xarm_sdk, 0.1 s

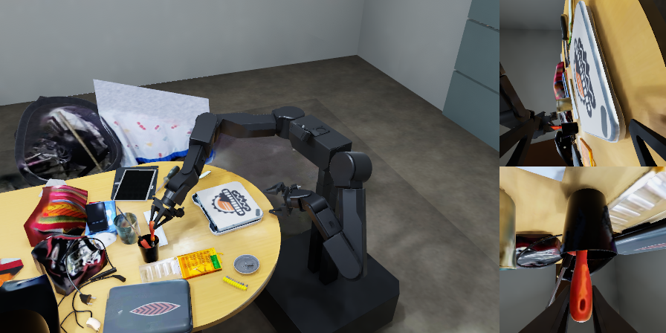R 813 -61 133, 76 25 -60, -29 96 3, 21. L 335 -17 75, 61 -74 -28, -18 21 -96, 98. Base. Camera 1183 1218 1272, -43 -70 -56, -85 52 0
right.set_servo_cartesian([813.4, -61.4, 132.6, 177.0, 53.4, -165.7])
right.set_gripper_position(181)
left.set_servo_cartesian([334.7, -16.9, 74.6, -106.2, -0.1, -140.6])
left.set_gripper_position(837)
base.move(0.0, 0.0, 0.0)

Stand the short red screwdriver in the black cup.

right.set_servo_cartesian([814.2, -60.3, 124.1, 177.0, 53.9, -165.6])
right.set_gripper_position(0)
left.set_servo_cartesian([334.7, -16.8, 74.5, -106.2, -0.1, -140.6])
left.set_gripper_position(850)
